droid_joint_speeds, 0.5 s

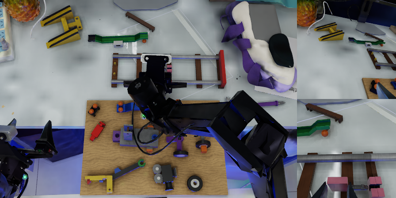R joints 46 118 59 25 43 26, 420 -45 36, 90 -6 -44, -6 -100 1, 19. L joints -9 1 4 -13 2 -11, 234 263 128, 96 -19 -19, -15 -96 22, 88. Camera -5 -2 855, 37 -2 -93, -4 -100 1

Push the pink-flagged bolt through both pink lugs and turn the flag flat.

[-0.03, -0.04, -0.06, 0.04, -0.03, -0.02, 1.00, 0.00, 0.00, 0.00, 0.00, 0.00, 0.00, 0.00]
